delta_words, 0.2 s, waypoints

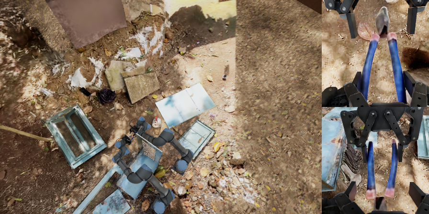R -397 2200 560, -48 64 -59, -77 0 63, 87. L -443 2213 509, 23 89 40, 76 9 -65, 71. Camera 2518, 0 91 41, 100 0 0

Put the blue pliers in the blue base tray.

R right 1 up 3 away 3 tipaway 0 open 1 L right 0 close 40
